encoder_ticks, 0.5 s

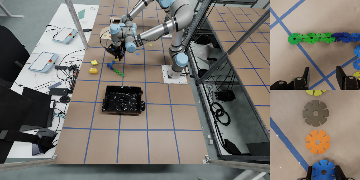R joints 116 -49 83 -124 -90 -28, 574 62 23, 0 0 -100, 82 -58 0, 38. L joints -82 -106 -98 -64 92 -45, 596 333 175, 0 0 -100, 82 -57 0, 44. Camera 460 1130 1018, -3 -48 -88, -100 -1 5
3373,1485,2988,637,1020,1730,38,1117,844,936,1322,3094,1534,44

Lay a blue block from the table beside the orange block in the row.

3381,1480,2994,635,1020,1739,36,1117,844,936,1322,3094,1534,44
